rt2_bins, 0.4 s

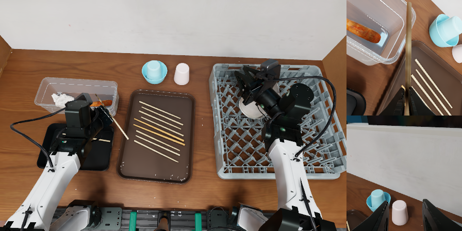R 412 -221 342, 84 54 -5, 54 -84 -2, 29. L 348 224 167, 77 -13 -63, 31 -78 54, 4. Camera 8 -4 869, 43 -2 -90, 2 -100 3

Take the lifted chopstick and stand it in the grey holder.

0 104 187 108 132 117 156 172 142 66 150 151 61 50 255
